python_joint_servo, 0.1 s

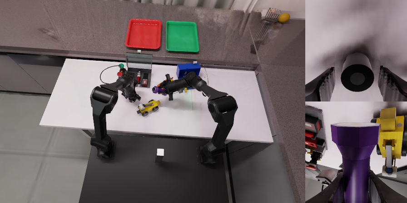R joints 20 110 -71 60 52 59, 339 0 137, 4 75 -66, -96 -16 -23, 30. L joints -18 113 -66 -2 48 12, 327 189 27, -1 1 -100, -47 -88 0, 55. Camera -179 37 995, 46 0 -89, 5 -100 2
right.servo_j([0.354, 1.923, -1.242, 1.041, 0.901, 1.031])
right.gripper.move(0.030)
left.servo_j([-0.311, 1.964, -1.157, -0.043, 0.833, 0.214])
left.gripper.move(0.055)

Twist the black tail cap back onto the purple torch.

right.gripper.move(0.000)
left.servo_j([-0.316, 1.959, -1.145, -0.048, 0.802, 0.215])
left.gripper.move(0.056)
